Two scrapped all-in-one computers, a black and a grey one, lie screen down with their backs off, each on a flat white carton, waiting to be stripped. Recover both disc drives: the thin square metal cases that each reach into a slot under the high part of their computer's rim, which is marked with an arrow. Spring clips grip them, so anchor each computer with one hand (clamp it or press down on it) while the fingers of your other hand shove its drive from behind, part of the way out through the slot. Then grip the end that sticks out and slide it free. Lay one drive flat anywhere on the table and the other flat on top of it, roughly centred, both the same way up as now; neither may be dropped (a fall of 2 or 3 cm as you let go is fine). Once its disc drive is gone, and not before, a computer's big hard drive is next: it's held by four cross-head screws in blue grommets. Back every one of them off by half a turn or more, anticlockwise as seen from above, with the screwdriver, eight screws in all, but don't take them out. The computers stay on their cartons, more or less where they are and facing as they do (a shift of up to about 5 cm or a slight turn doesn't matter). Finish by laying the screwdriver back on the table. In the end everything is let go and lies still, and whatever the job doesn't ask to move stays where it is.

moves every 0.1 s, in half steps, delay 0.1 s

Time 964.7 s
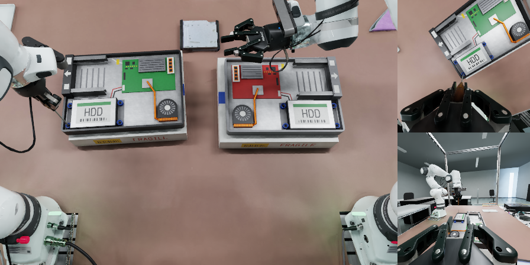C570 R516686383402504483483501598039e629604318 L394703345496600500596504471024e367599234

L501560466494336498490
L501558464494336498490
L503556462492334498490
L503554458492334498490
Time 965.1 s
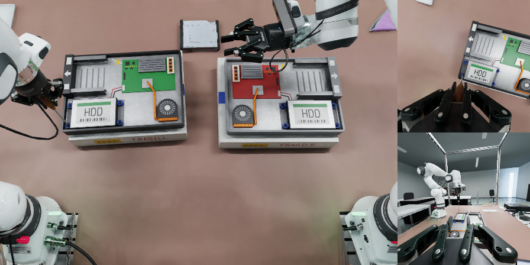C570 R516686383402504483483501598039e629604318 L394704346496600501586503551024e377599232

L505552458492334496490
L507548458494334496490
L509546458496334496490
L509546458496382496490
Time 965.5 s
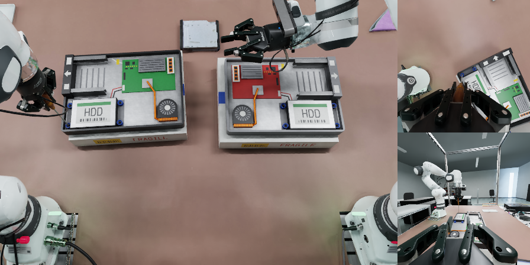C570 R516686383402504483483501598039e629604318 L393704346495600498520502598024e387600233

L509544460496430494490
L507544462496466494490
L505544462494480492490
L500500500500500500490
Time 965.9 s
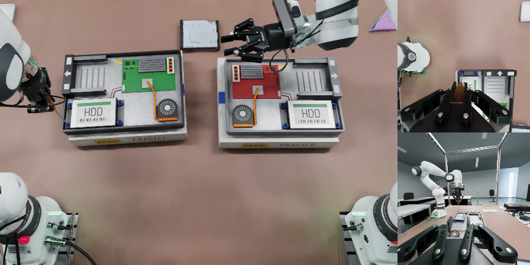C570 R516686383402504483483501598039e629604318 L394704346496600498495502600024e391601232

L500500500500500500490
hold
hold
hold
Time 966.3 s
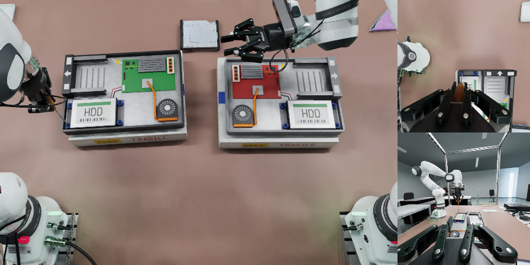C570 R516686383402504483483501598039e629604318 L394704346495600498496502600024e391601232

hold
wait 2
L496454506500498496490
L492410512502498492490
L481410537496496502490
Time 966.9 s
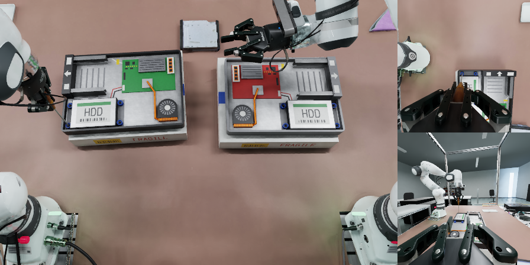C570 R516686383402504483483501598039e629604318 L394701347496600497495502600024e393601234

L468424557492494514490
L458452569489492524490
L458480579483490529490
L461494587477488531490
